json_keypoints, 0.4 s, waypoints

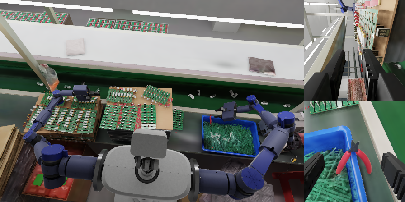R 570 -490 144, 12 69 -72, 97 -24 -7, 54. L 539 412 314, 13 -99 -6, -1 6 -100, 16. Camera -119 -12 1367, 52 3 -85, 10 -99 3
{"right": {"points": [555.7, -571.8, 230.6, 533.9, -480.8, 146.9, 605.3, -498.4, 141.7]}, "left": {"points": [522.5, 531.1, 322.2, 538.4, 413.5, 296.6, 538.8, 411.3, 332.3]}}

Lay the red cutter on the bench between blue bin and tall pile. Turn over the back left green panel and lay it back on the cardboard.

{"right": {"points": [552.9, -570.6, 226.0, 530.8, -479.3, 142.6, 602.7, -497.0, 137.2]}, "left": {"points": [548.9, 523.7, 314.6, 556.8, 404.8, 291.6, 556.7, 403.4, 327.6]}}
